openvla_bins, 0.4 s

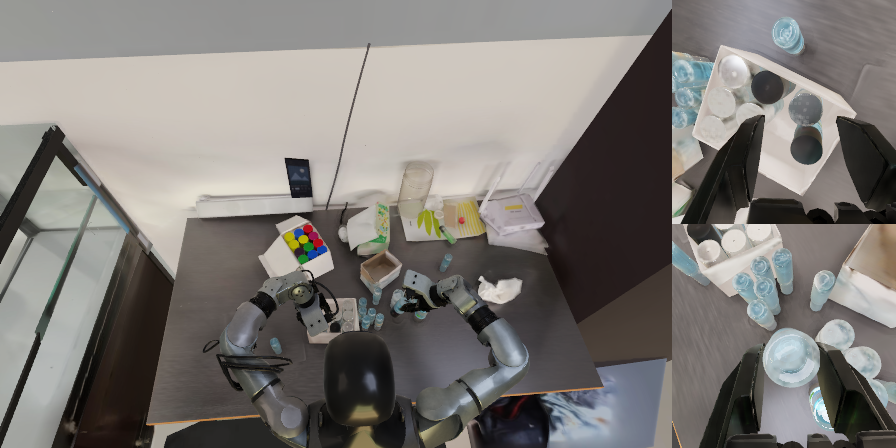R 187 213 1002, -60 34 73, 37 -69 62, 31. L -45 260 992, 28 69 67, -90 43 -7, 49. Camera 1092, 0 -57 -82

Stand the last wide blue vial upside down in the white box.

116 128 120 126 100 151 62 128 126 124 100 144 81 156
